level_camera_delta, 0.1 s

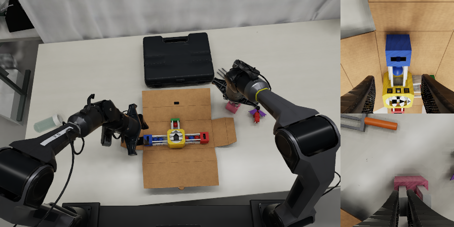R 210 790 397, 16 97 20, 81 -1 -59, 8. L -100 784 258, 42 91 2, -6 1 100, 48. Camera 868, -2 92 39, 100 2 0

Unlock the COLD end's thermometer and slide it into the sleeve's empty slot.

R500504499501500501492 L500500500500500500501
